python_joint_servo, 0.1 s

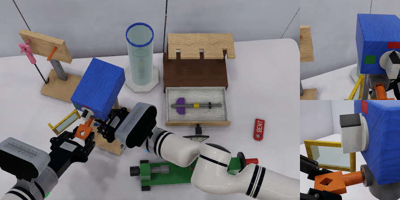R joints 41 115 46 75 19 -23 -158, 422 126 142, 53 69 -50, 80 -60 1, 16. L joints 7 -81 -61 -122 -29 28 161, 365 168 197, 72 -43 -54, -46 -88 9, 32. Camera 133 33 914, 39 -4 -92, -9 -100 0
right.servo_j([0.711, 2.007, 0.804, 1.314, 0.337, -0.394, -2.755])
right.gripper.move(0.016)
left.servo_j([0.117, -1.416, -1.061, -2.135, -0.502, 0.487, 2.803])
left.gripper.move(0.032)

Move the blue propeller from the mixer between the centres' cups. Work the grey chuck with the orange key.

right.gripper.move(0.005)
left.servo_j([0.068, -1.268, -0.963, -2.008, -0.728, 0.196, 2.785])
left.gripper.move(0.021)
